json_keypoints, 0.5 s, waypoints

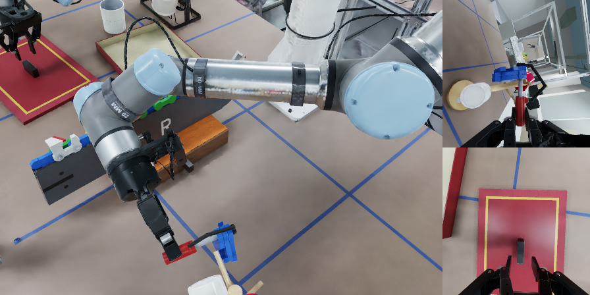R 640 -537 88, 0 0 -100, 100 10 0, 45. L 750 356 283, 15 95 -28, 28 23 93, 20. Camera 936 621 904, -47 -46 -75, -75 66 7
{"right": {"points": [640.1, -536.6, 207.7, 607.7, -539.8, 87.7, 672.2, -533.4, 87.6]}, "left": {"points": [732.3, 242.2, 316.5, 755.6, 360.7, 301.9, 744.5, 351.4, 264.2]}}

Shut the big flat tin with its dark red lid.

{"right": {"points": [639.4, -535.5, 207.4, 607.5, -539.7, 87.4, 671.9, -533.4, 87.5]}, "left": {"points": [738.4, 264.6, 304.0, 755.9, 381.3, 279.7, 750.6, 376.3, 260.8]}}
